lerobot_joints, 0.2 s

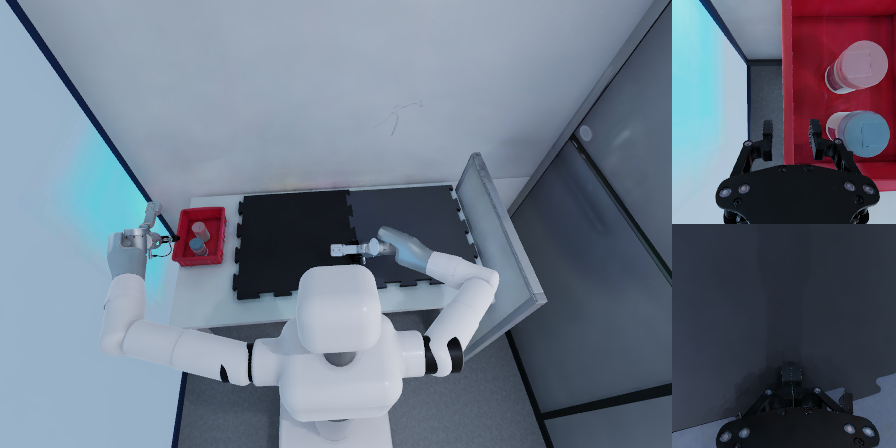R joints 69 41 -93 -94 17 29 28, 493 -68 30, 38 41 -83, 90 5 44, 0. L joints -91 74 104 -61 -82 41 -17, 521 605 125, 57 3 -82, 5 -100 0, 32. Camera -196 26 1246, 56 -3 -83, -4 -100 1
{"right_j1.pos": 68.7, "right_j2.pos": 41.5, "right_j3.pos": -92.5, "right_j4.pos": -93.8, "right_j5.pos": 17.4, "right_j6.pos": 29.4, "right_j7.pos": 27.7, "right_grip.pos": 0, "left_j1.pos": -91.4, "left_j2.pos": 74.2, "left_j3.pos": 103.8, "left_j4.pos": -60.7, "left_j5.pos": -82.2, "left_j6.pos": 41.1, "left_j7.pos": -17.0, "left_grip.pos": 46}

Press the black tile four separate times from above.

{"right_j1.pos": 69.3, "right_j2.pos": 41.5, "right_j3.pos": -92.8, "right_j4.pos": -94.0, "right_j5.pos": 17.8, "right_j6.pos": 30.4, "right_j7.pos": 29.5, "right_grip.pos": 0, "left_j1.pos": -91.4, "left_j2.pos": 74.2, "left_j3.pos": 103.8, "left_j4.pos": -60.7, "left_j5.pos": -82.2, "left_j6.pos": 41.1, "left_j7.pos": -17.0, "left_grip.pos": 47}
